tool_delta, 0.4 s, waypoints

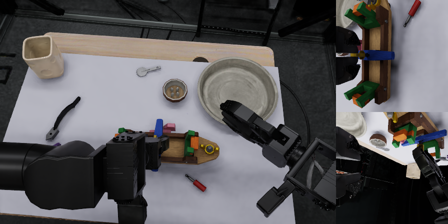R 131 557 251, -70 24 67, -26 -96 7, 26. L -33 642 212, 16 86 48, -99 13 8, 7. Camera 759, 0 91 41, 100 0 0

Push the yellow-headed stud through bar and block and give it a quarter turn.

R500500500500500500499 L499499501500500500493
